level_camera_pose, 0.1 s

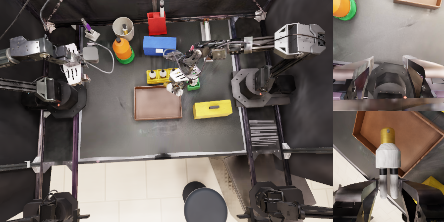R 47 847 253, -32 85 -42, 72 50 48, 27. L -321 767 302, 15 99 3, 21 0 -98, 47. Camera 1020, 0 98 19, 100 0 0
R512712313468585458572550548027 L420692325515599503521500402047

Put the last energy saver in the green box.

R513709316464581454579553530000 L420692325515599503521500402046
